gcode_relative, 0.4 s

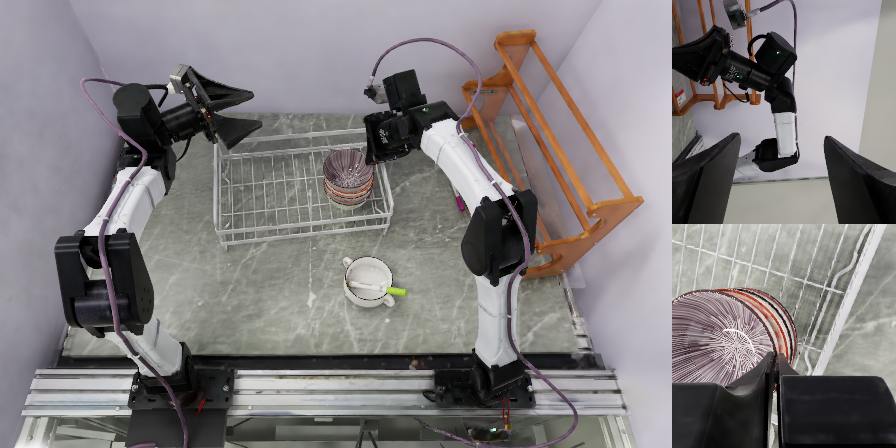R 472 -76 178, 46 40 -79, 41 -89 -21, 4. L 416 165 376, 50 -86 7, -2 7 100, 70. Camera -181 36 967, 52 -4 -85, -1 -100 4

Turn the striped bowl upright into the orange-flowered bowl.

T1 G91 G1 X-0.5 Y0.3 Z-3.8 A0.0 B0.0 C0.0 S0.0
T2 G91 G1 X0.9 Y0.1 Z-0.3 A0.0 B0.0 C0.0 S69.4
